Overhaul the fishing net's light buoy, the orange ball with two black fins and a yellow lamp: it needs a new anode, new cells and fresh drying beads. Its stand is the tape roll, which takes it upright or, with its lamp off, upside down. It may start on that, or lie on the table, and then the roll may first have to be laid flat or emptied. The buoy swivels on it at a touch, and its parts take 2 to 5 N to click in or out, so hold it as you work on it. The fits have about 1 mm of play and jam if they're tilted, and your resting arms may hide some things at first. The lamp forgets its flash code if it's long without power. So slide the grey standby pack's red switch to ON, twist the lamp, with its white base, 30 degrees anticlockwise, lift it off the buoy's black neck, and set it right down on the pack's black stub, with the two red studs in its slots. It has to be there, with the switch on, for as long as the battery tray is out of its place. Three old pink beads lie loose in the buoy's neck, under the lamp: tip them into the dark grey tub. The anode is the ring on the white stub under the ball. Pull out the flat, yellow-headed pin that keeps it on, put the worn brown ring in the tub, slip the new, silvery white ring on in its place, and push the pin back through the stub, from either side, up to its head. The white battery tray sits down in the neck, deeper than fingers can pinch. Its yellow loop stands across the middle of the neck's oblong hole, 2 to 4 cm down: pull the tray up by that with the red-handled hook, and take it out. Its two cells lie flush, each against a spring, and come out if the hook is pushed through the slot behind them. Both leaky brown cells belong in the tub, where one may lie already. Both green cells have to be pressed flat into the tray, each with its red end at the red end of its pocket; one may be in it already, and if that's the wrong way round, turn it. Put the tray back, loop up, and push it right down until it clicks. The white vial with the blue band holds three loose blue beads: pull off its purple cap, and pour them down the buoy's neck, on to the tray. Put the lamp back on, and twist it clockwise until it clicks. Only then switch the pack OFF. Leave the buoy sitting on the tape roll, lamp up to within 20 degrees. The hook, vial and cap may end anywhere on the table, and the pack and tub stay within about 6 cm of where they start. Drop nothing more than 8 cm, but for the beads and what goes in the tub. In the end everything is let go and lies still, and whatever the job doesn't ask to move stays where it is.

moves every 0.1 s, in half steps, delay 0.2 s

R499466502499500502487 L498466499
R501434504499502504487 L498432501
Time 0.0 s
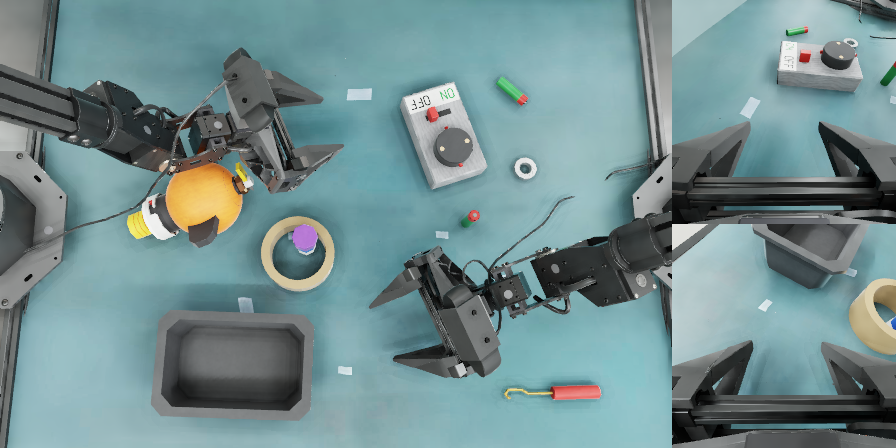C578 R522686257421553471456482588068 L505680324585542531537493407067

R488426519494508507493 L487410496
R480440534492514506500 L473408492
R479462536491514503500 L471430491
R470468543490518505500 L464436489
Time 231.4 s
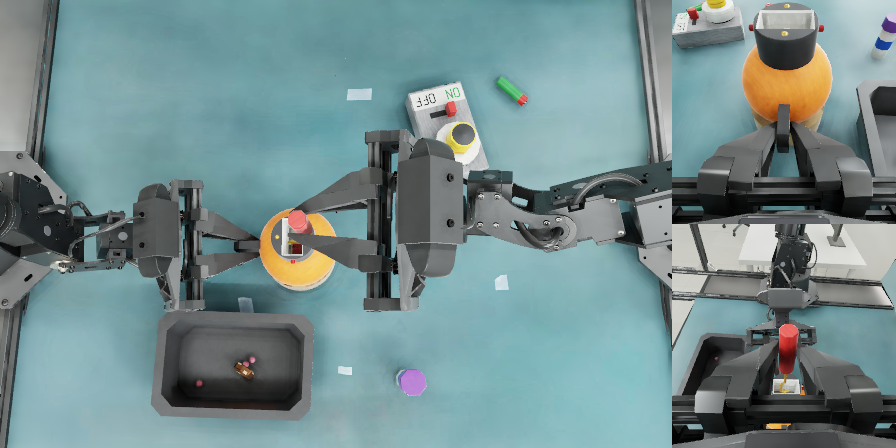C578 R495628281405532503502494600015 L483679283590544506505503400010

R489484501498502508490
R491486502500502508490
R493490502500502508490
R495490503500500506490
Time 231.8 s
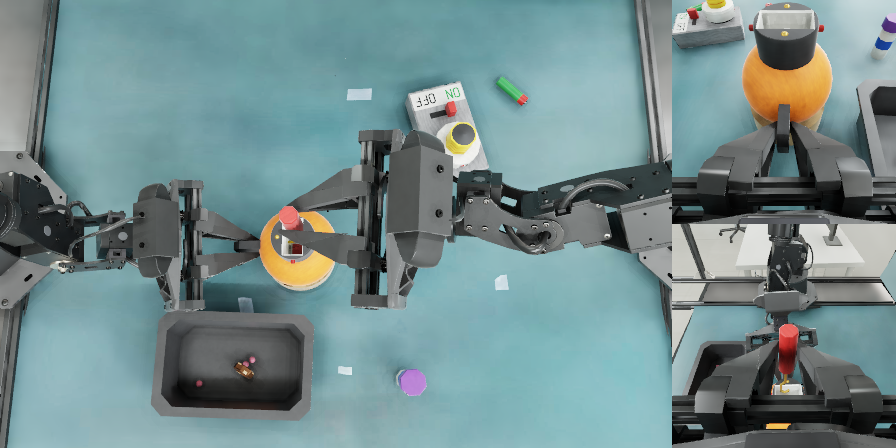C578 R494629281405530504504497600015 L483679283590544506505503400010

R498486501
R498482501
R499484502
R498482501
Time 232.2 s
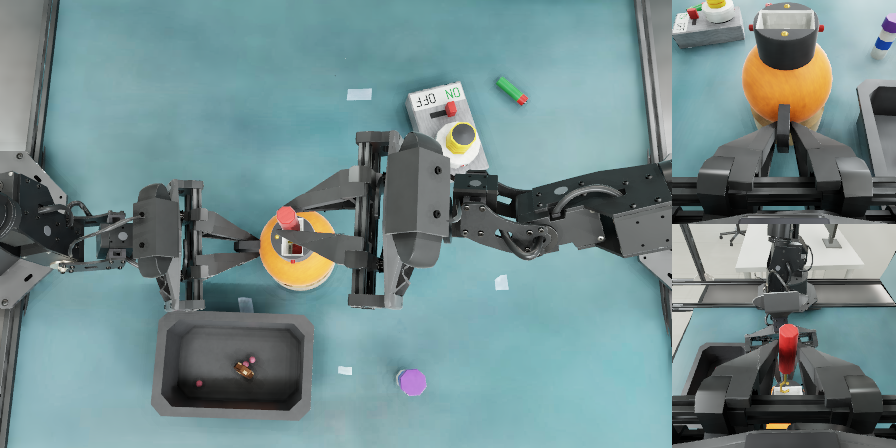C578 R493630281404529504503496600015 L483679283590544506505503400010

R498482501
R498482501
R498482501
R498482501
R498482501
R498484501
R498484499
R498484499
R498484499
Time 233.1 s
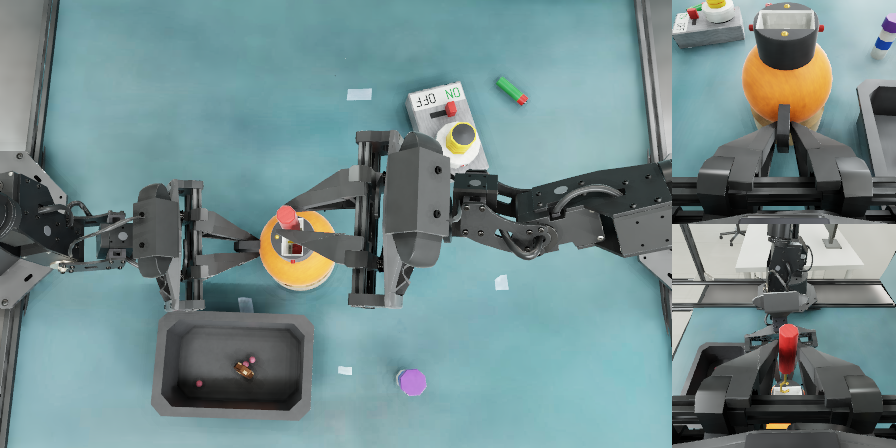C578 R493630281404529504503496600015 L483679283590544506505503400010

R499486502
R500486500
R498484499
R498484499
R500486500
R499486502
R498484499
R500486500
R498484499
R498484499
R498484501
R500486500
R496492501
R494496500500500500490
R493500502
R492508500499500496490
R490514499
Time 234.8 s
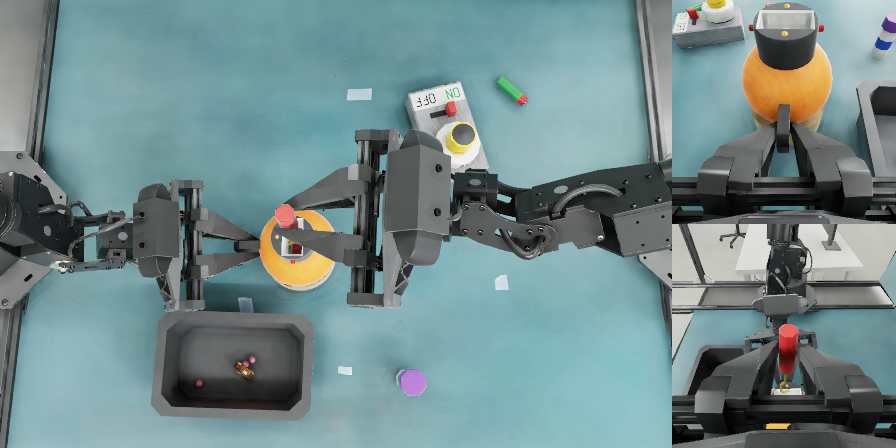C578 R493629282404529504504497600015 L483679283590544506505503400010

R492514500
R494514500501498496490
R494514498
R495514496
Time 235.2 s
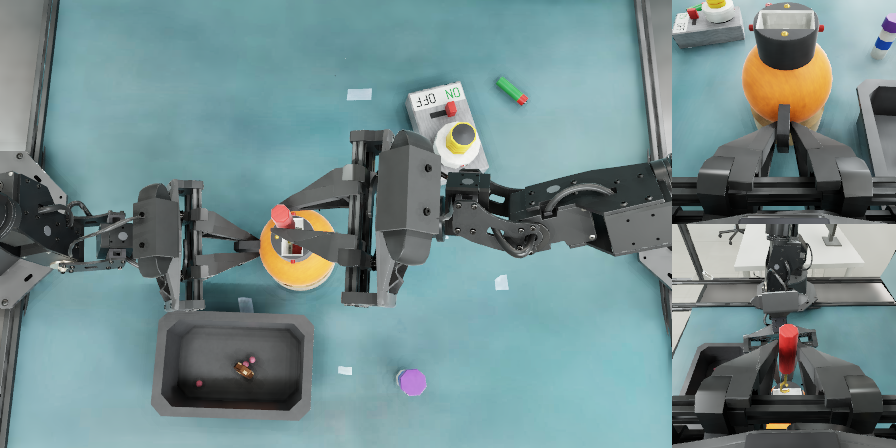C578 R492631282405530504504497600015 L483679283590544506505503400010

R497514495
R497516495
R500514494
R501520490
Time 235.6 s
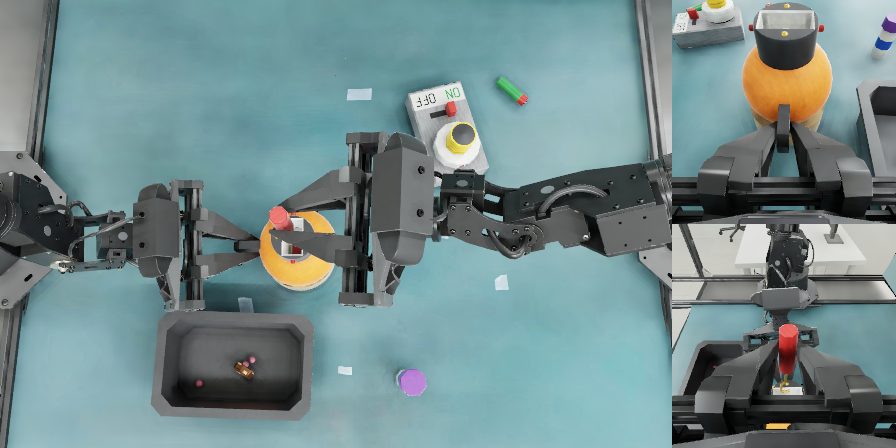C578 R491632282405531504503497600015 L483679283590544506505503400010

R502524486
R505524485
R503524482
R504526478
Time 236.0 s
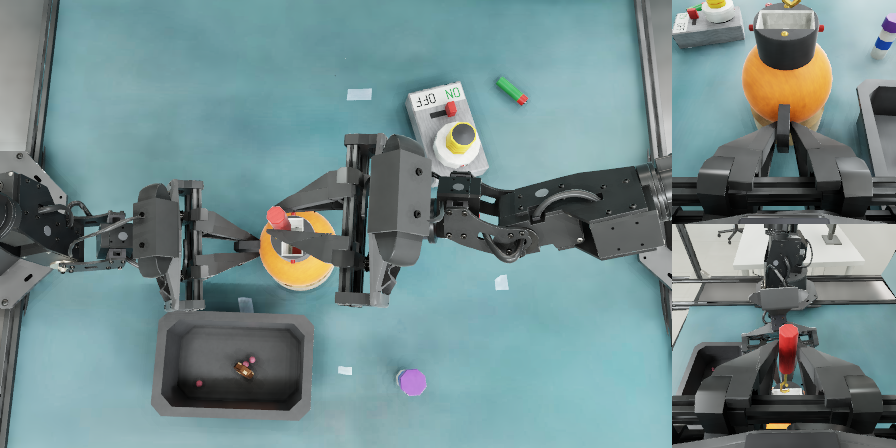C578 R491633282405530505504497600015 L483679283590544506505503400010

R505524483
R505526485
R506526487
R505526489
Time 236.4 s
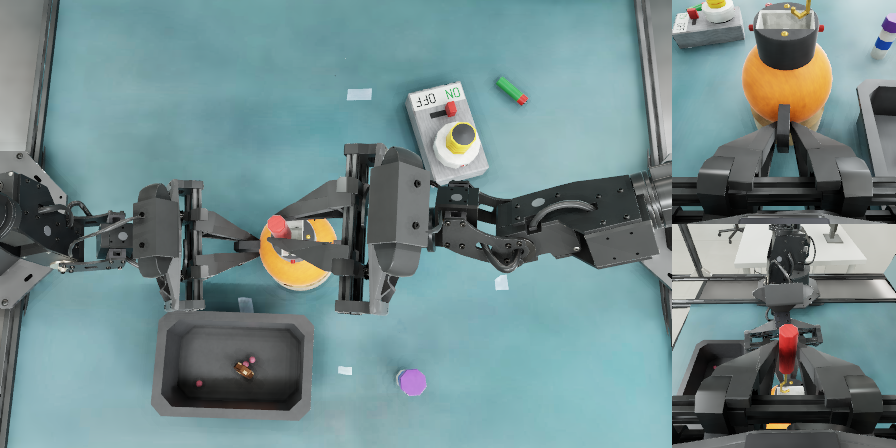C578 R491636280405530505504497600015 L483679283590544506505503400010

R505528491
R505528491
R505528491
R504528493
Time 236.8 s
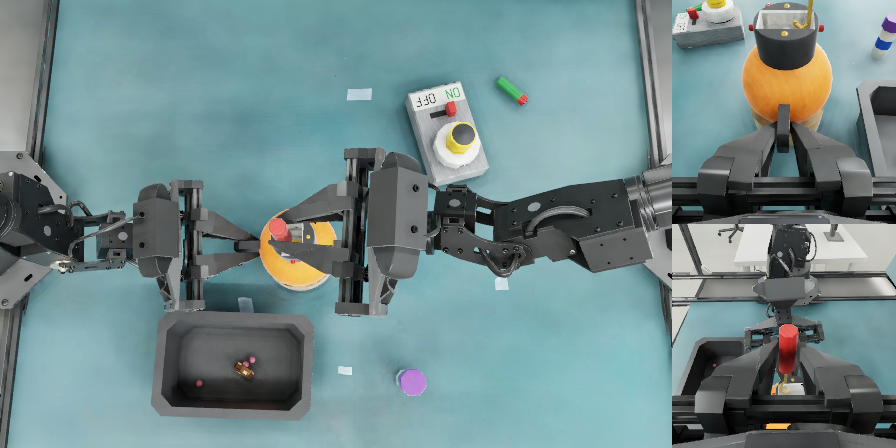C578 R491638280405530505504497600015 L483679283590544506505503400010

R506526493
R506528493
R506526493
R506528495
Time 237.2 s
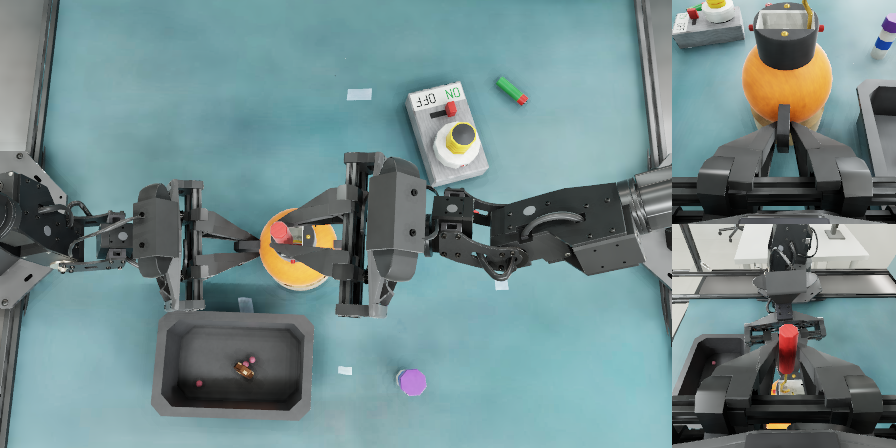C578 R491640280405530504504497600015 L483679283590544506505503400010

R506526495
R506528495
R504528495
R505524497
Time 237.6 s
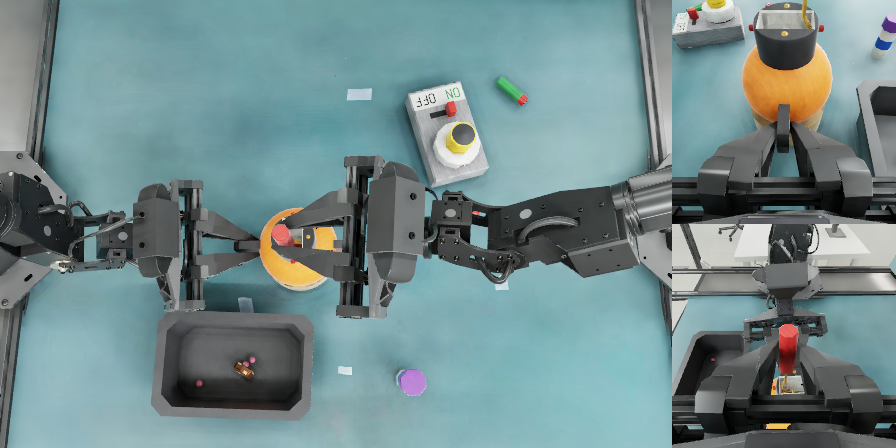C578 R491643280405530504504497600015 L483679283590544506505503400010

R506528495
R506528495
R506528493
R506522495
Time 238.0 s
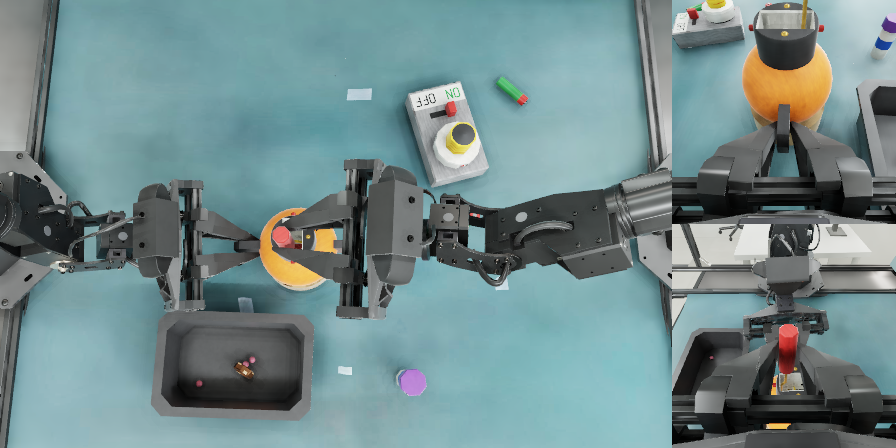C578 R491645280405530504504497600015 L483679283590544506505503400010

R506520495
R507518496
R507518496
R507518496
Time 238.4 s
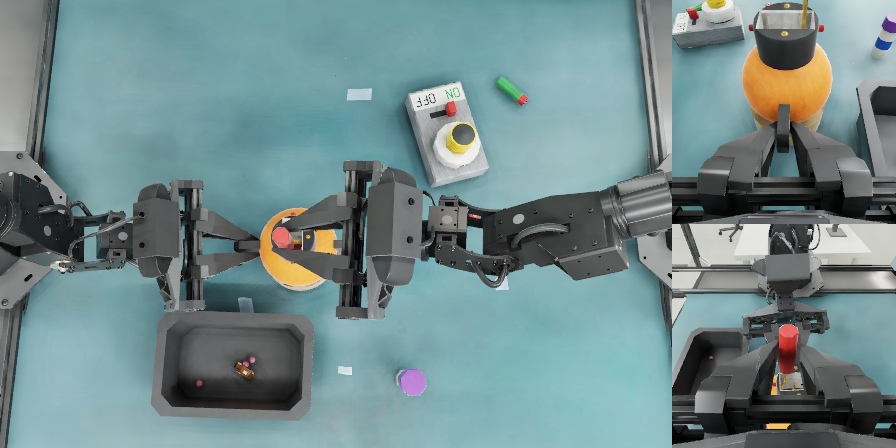C578 R491645280405529504504497600015 L483679283590544506505503400010

R507518496
R507520496
R507520496
R508520494
R507518496
R506520493
R505518497
R507518498
R507518498
R507518498
R505518497
R507518498
R500500500500500500490
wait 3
R504500501501500498490
R508498502502502494490
R508498507504504495490
R507498512504504495490
R504500516503506497490
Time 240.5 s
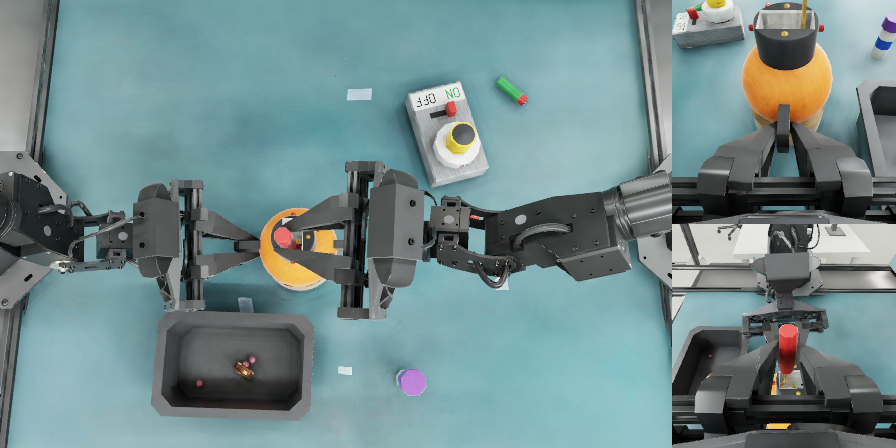C578 R492645280405531506504495600015 L483679283590544506505503400010

R504502520505508497490
R502500515503506497490
R501500511
R500500508
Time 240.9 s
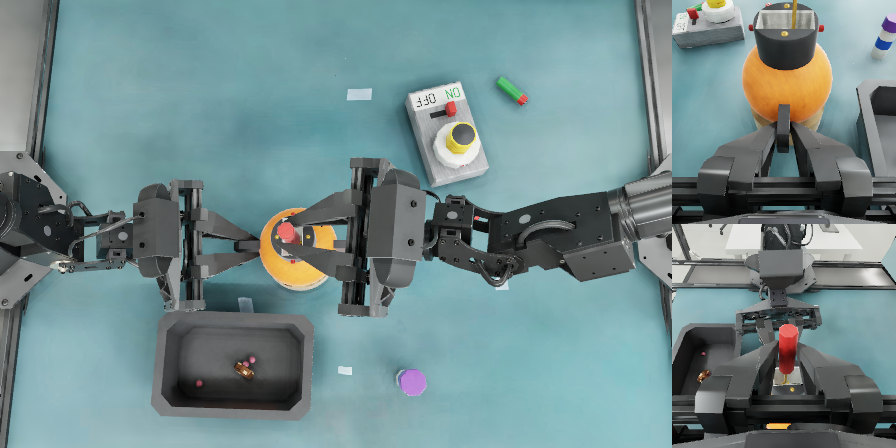C578 R493645281406532509507493599015 L483679283590544506505503400010

R500500506
R500498506
R500498506
R500500506
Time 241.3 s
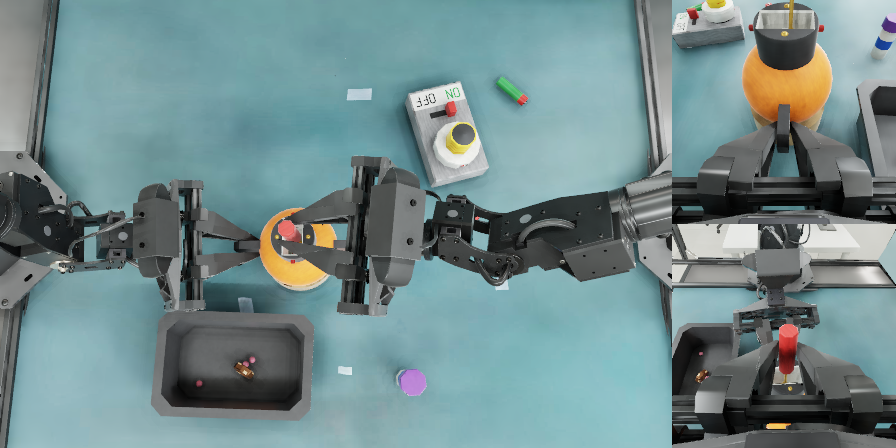C578 R493645282406533510508493599015 L483679283590544506505503400010

R500500506
R500500506
R498500506502500501490
R498500506504502501490
R499500510506504502490
R499502512506506502490
R500500508
R500500506
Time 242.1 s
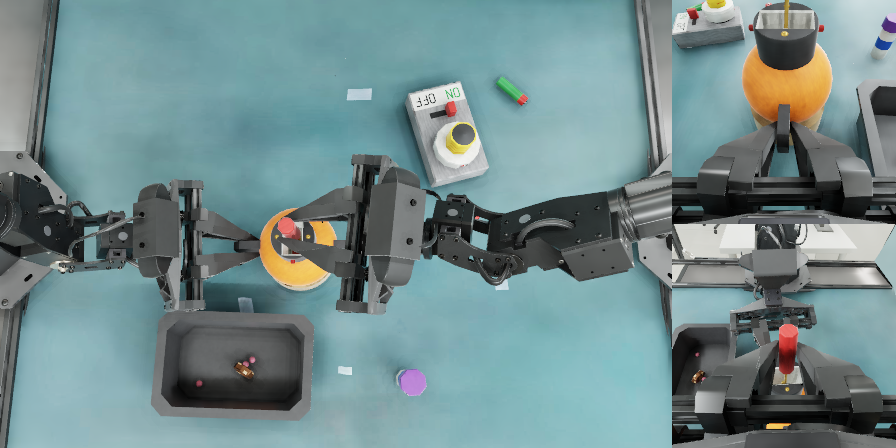C578 R493645283406532512509492599015 L483679283590544506505503400010

R500500506
R500500508
R500500508
R500500508
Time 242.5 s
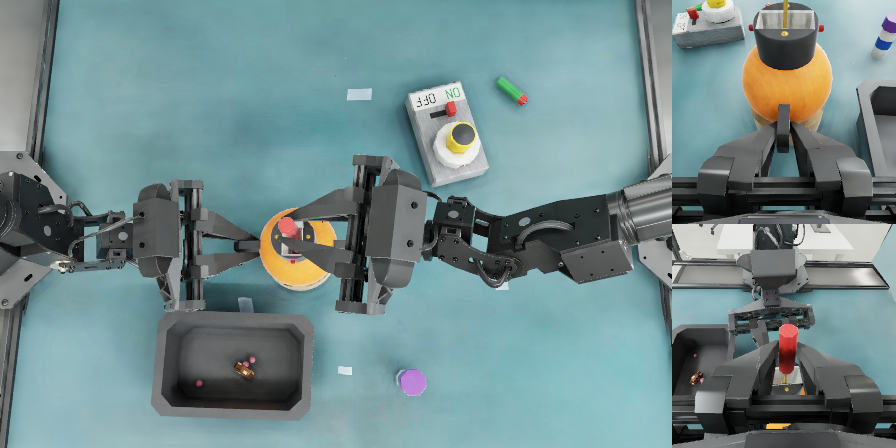C578 R493645283406531512510491599015 L483679283590544506505503400010

R500500508
R500500508
R498500506
R500500508
R498500506
R498502506
R498502506
R498502506
R500500506
R500500508
R500500506
R500500506
R500500506
R500500506
R500500506
R501502504
R500502506
R499500504
hold
R499494504
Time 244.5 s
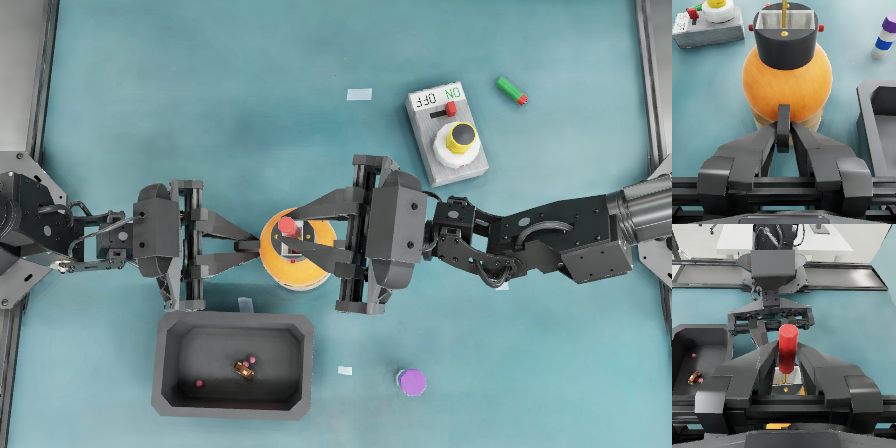C578 R493645283406531513510490599015 L483679283590544506505502400010

R499490504
R498486501
R497480503
R496470501
R496464501
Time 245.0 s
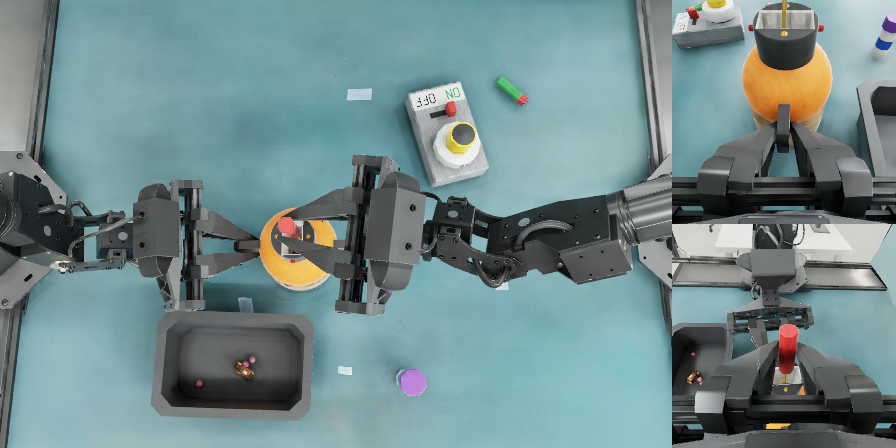C578 R493645283406532513510490599015 L483679283590544506506502400010

R496454501
R496444499498500506490
R494436500498500508490
R494430500497500510490
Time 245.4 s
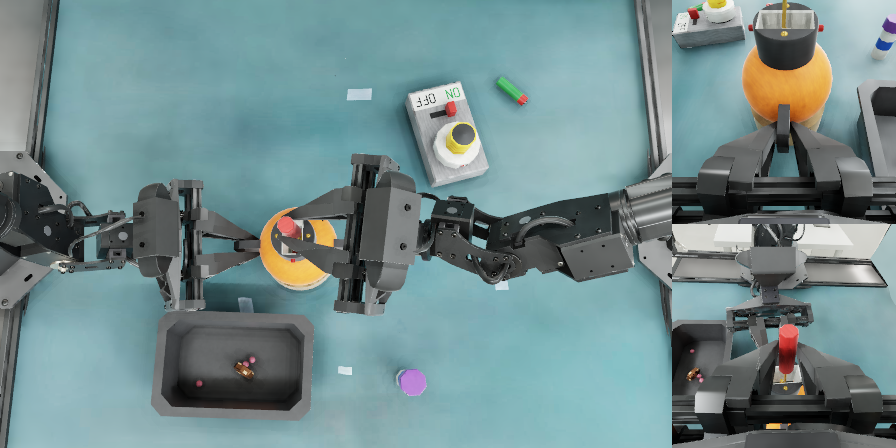C578 R493645283407535513510489599015 L483679283590544506506502400009

R494424498497500512490
R492416498496500513490
R492408498496500513490
R491402495495500515490 L497504497
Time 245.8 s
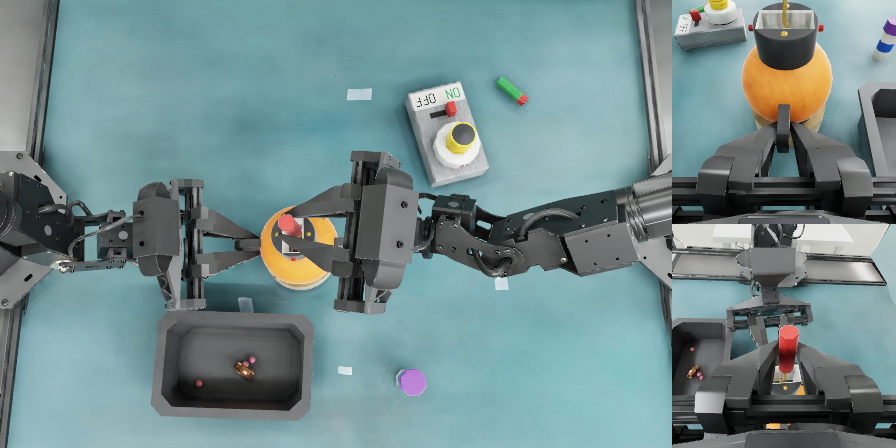C578 R493643283408538513510488599015 L483679283590543507506502400009

R493400496495500515490 L497504497
R493406496495498515490 L497502495
R493420494497498512490 L497502495
R494422492497498512490 L497502495
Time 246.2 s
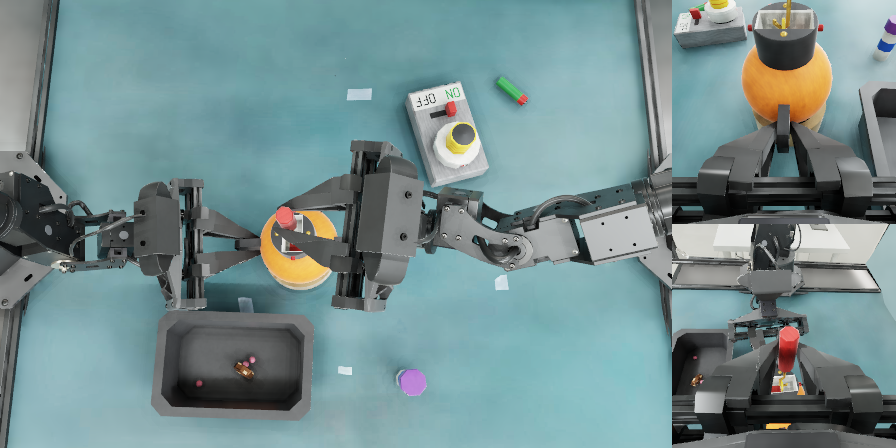C578 R492636283408536514510489599015 L483679283590544507506502400009

R493418494497500512490 L499500498
R494416492497498512490
R497424491496498513490 L497502495
R498434491496498513490 L499500496
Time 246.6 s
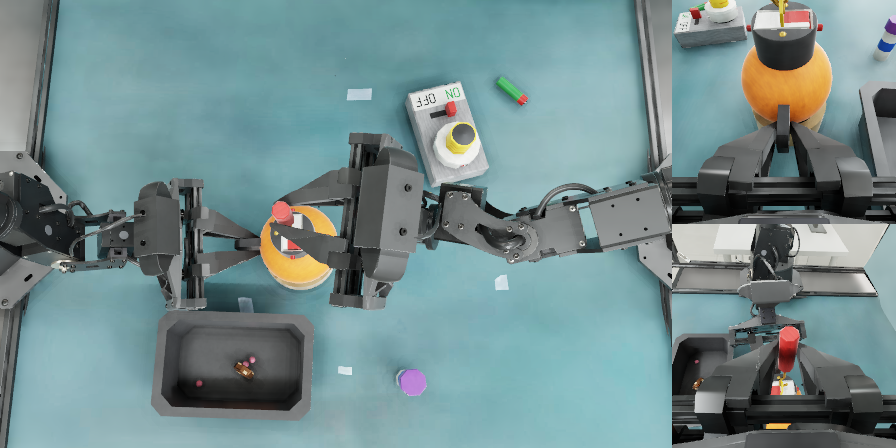C578 R492632283408537514510488599015 L483679283590544507506502400009

R497442491496498513490 L499500496
R497444491497498512490 L499500496
R497444491497498512490 L499500496
R497444491497498512490 L499500496
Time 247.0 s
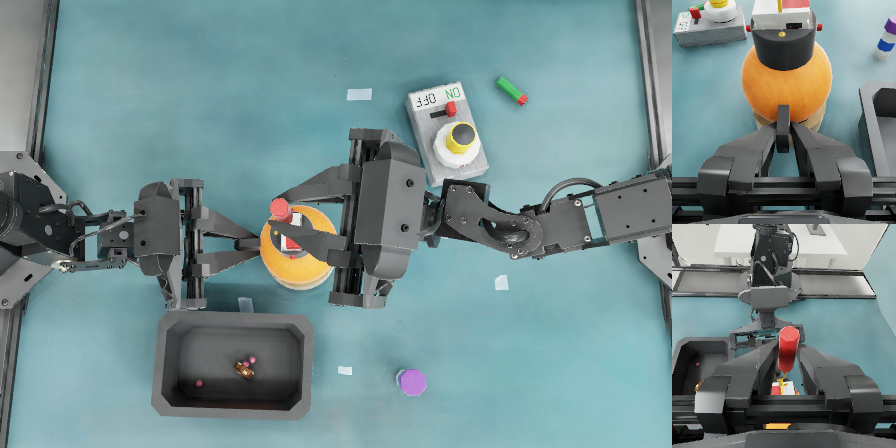C578 R492630284408536514511489599015 L483679283589544507506502400009

R497444491498498514490 L499500496
R497444491498498514490 L499500496
R497446489499496512490
R499450489499496510490
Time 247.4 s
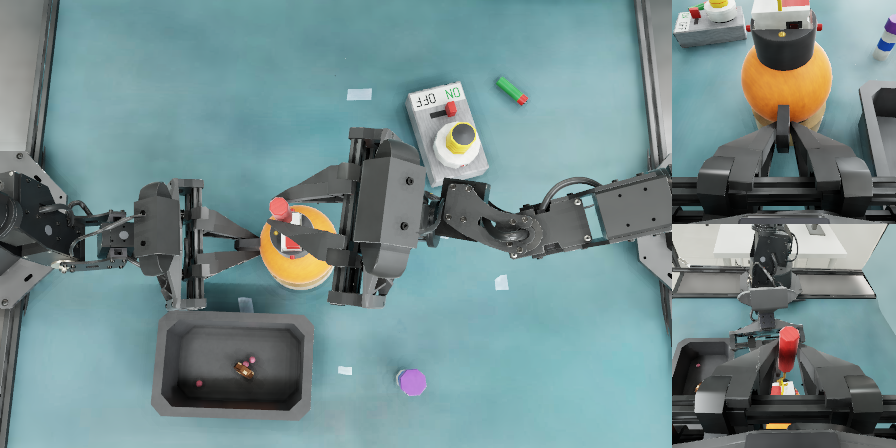C578 R491630284408536514511489599015 L483679283589544507506502400009

R498448491499496510490
R497440489499496512490
R497432489497498512490
R497426491497498512490
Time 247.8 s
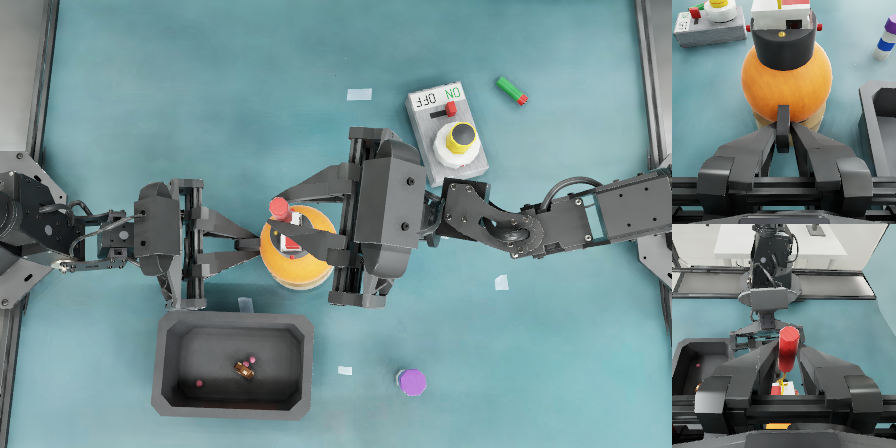C578 R491630284408536514511489599015 L483679283589544507506502400009

R497418491496498513490
R497416489498496514490
R497420489496496513490
R497430491497498512490
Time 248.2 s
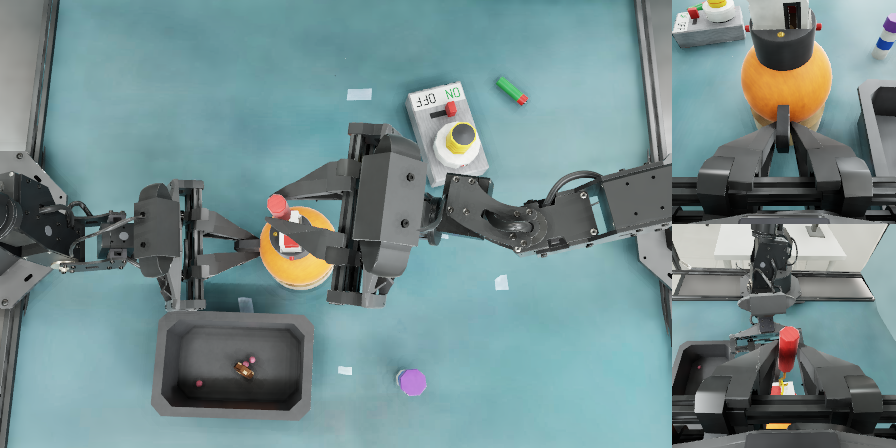C578 R491626284408536514511489599015 L483679283589544506506503400010

R499436489497498512490
R499442489496498513490
R499444489498496514490
R499444489499496512490
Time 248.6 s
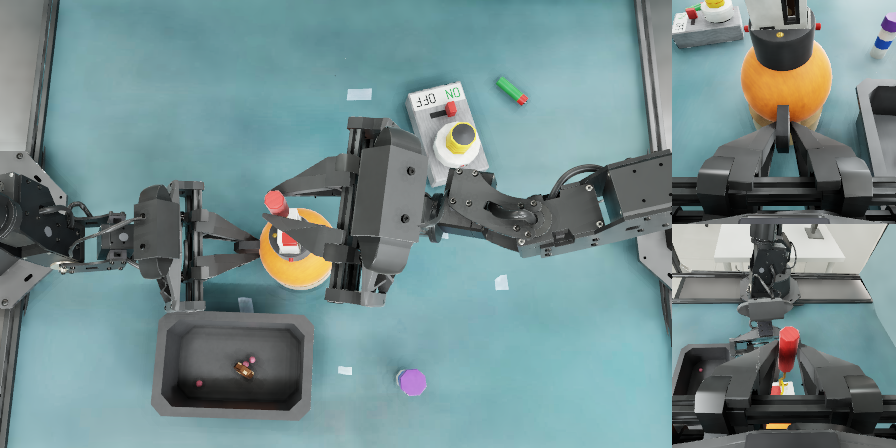C578 R491624284408536515511489599015 L483679282589544506505503400010

R500446487499496512490
R499450489499496512490
R498448487499496512490
R500450487499496510490
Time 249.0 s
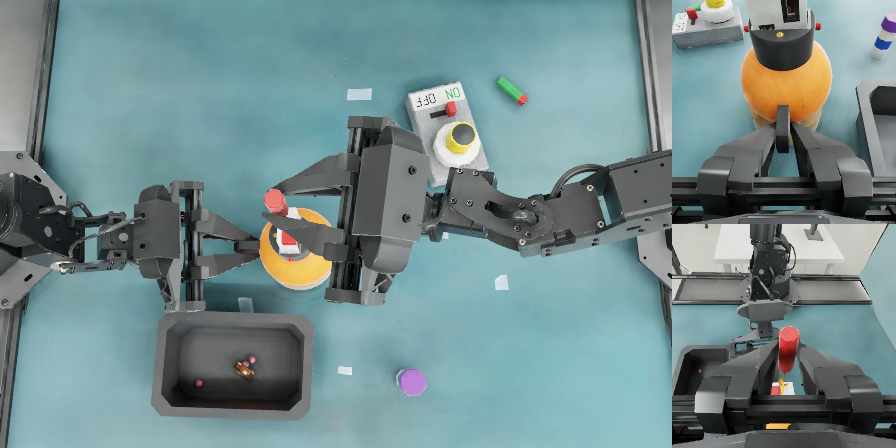C578 R491624284408536515511489599015 L483679282590544506505503400010

R500450487497496510490
R500450487497496512490
R500448487497496512490
R500450487497496512490
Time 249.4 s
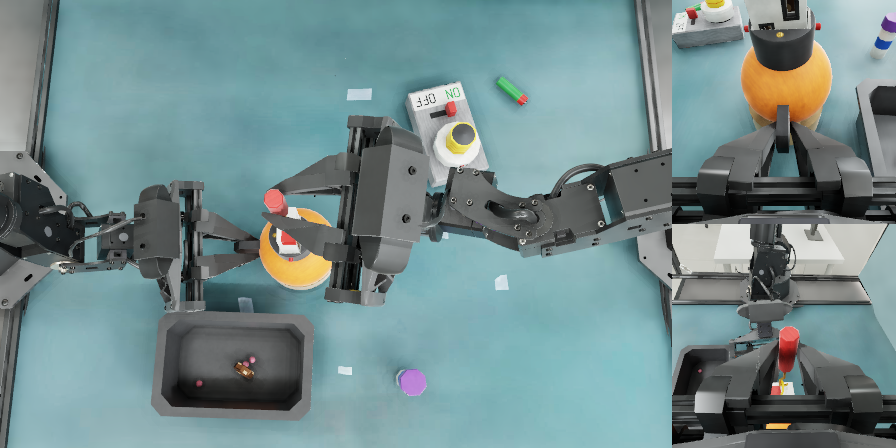C578 R491624284408536515511489599015 L483679282589544506505503400010

R500450487497496512490
R500452487497496512490
R499452489497496512490
R499452489497496512490
R500450487497496512490
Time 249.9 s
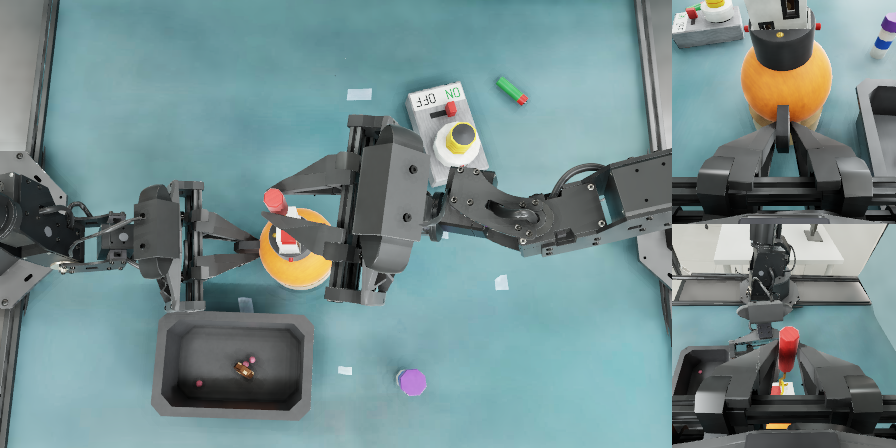C578 R491623284408535515511489599015 L483679282589544506505503400010

R500452487497496510490
R500452487497496512490
R500452487497496512490
R500454485499496510490
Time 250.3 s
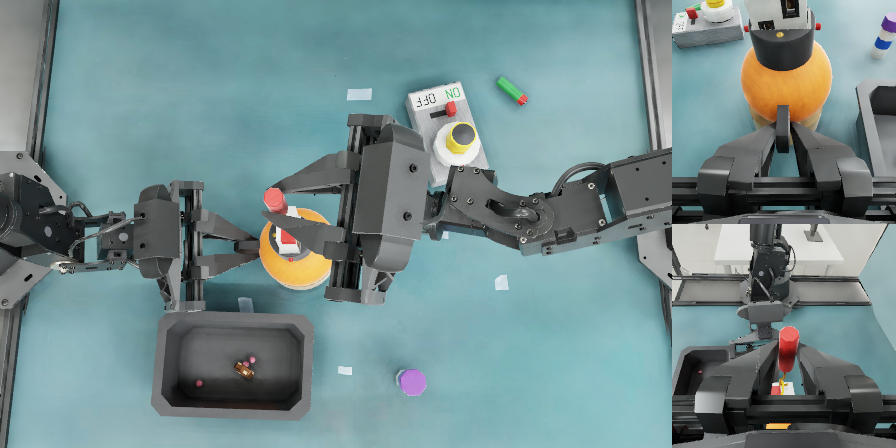C578 R491623284408535515511489599015 L483679283589544506505502400010

R500456485497496510490
R500454485497496510490
R500456485497496510490
R500456485497496510490
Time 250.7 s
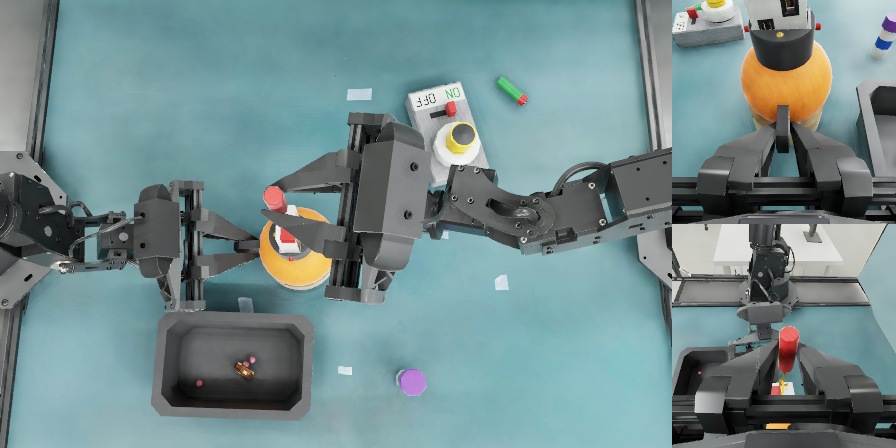C578 R491623284408535515512489599015 L483680283589544506505502400010

R499456489497496510490
R498456491497496510490
R499456496497496512490
R500500500500500500490
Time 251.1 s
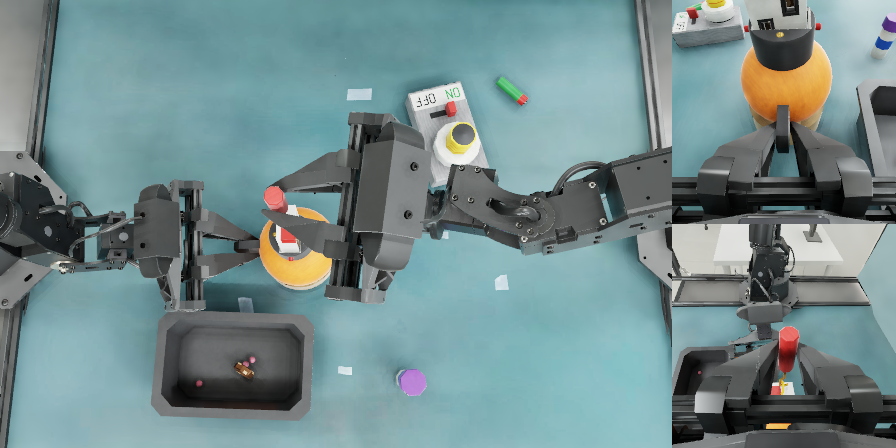C578 R491623284408535515511489599015 L483680283589544506506502400010

R500500500
hold
R500494494
R500494494
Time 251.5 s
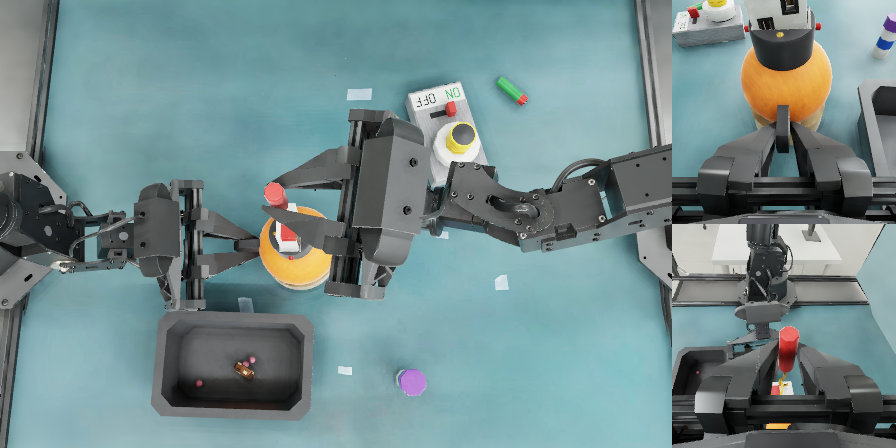C578 R491623285408536515512489599015 L483680283589544506506502400010

R499494504484498506490
R497494512467498511490
R496494520457498510490
R498492520460496509490
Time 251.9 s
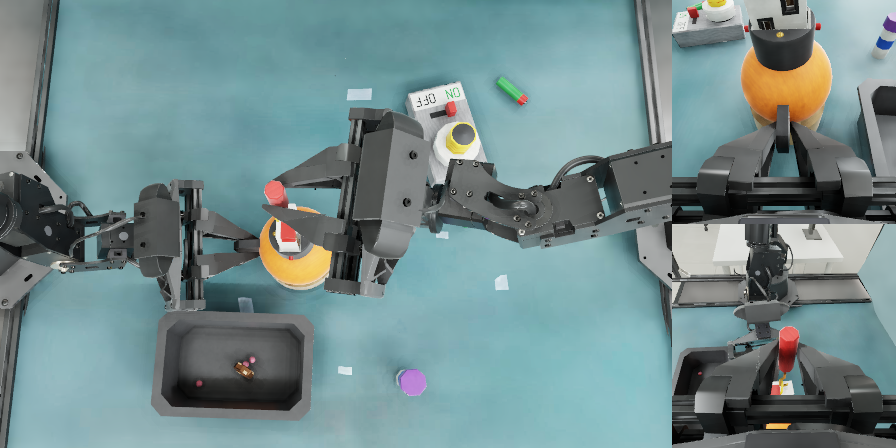C578 R491625288407535512514502599015 L483680283589544506506502400010

R500494527460500507490
R502498536463504504490
R501498519465498500490
R502496509477496500490
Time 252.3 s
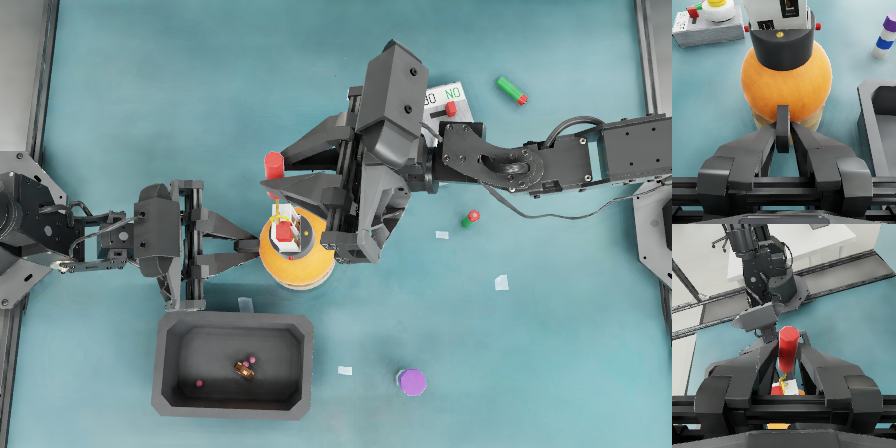C578 R490627293407536505516528595015 L483680283589544506506502400010

R500490500489496501490
R501488496
R500490494
R499488496
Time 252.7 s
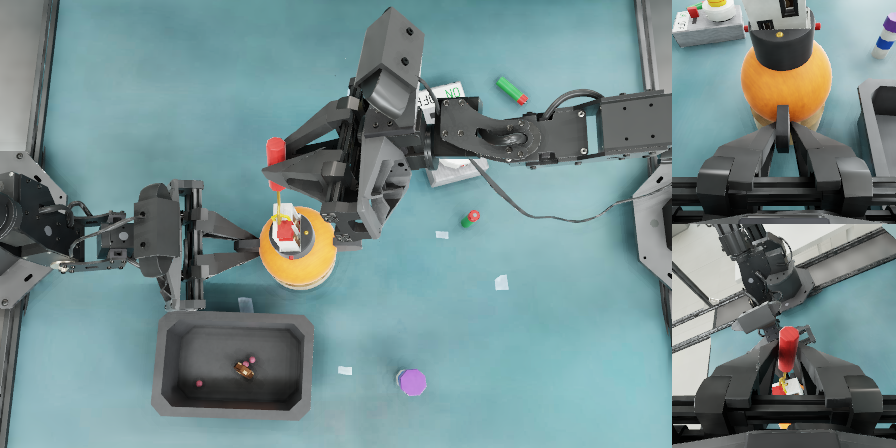C578 R490627294407537502516535592015 L483680283589544506506502400010

R500488494
R500488494
R500488494
R499490496
R501490496
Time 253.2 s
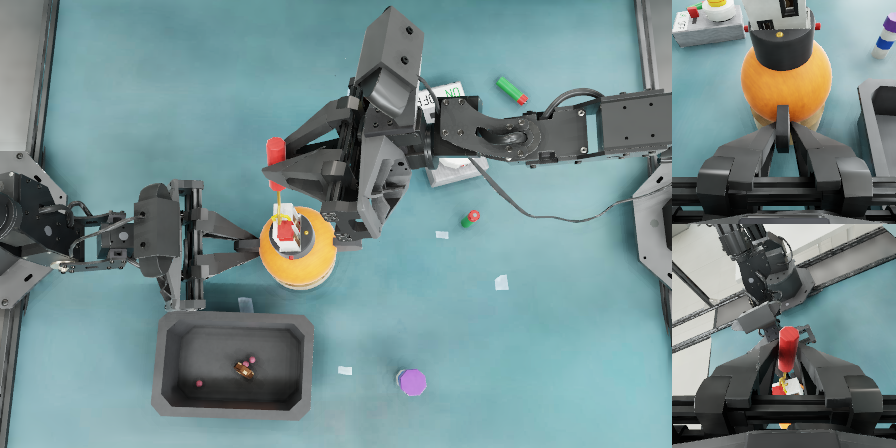C578 R490627294407537502516535592015 L483680283589544506506502400010

R499490496
R499490496
R501490496
R501490496
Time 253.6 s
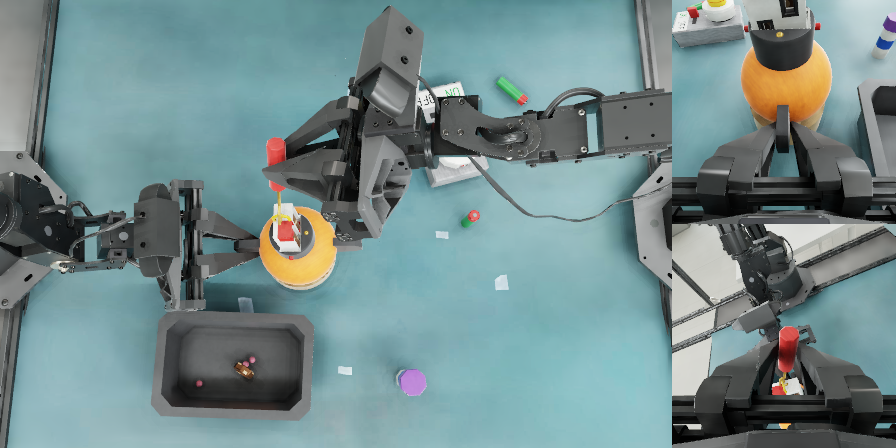C578 R491627294407537502515535592015 L483680283589544506506502400010

R499490496
R501490496
R500490494
R499490496
R500490494
R499492496
R499492496
R499492496
R499492496
R499492496
R501490496
R499490496
R499492498
R499494498
R498498499495498503490
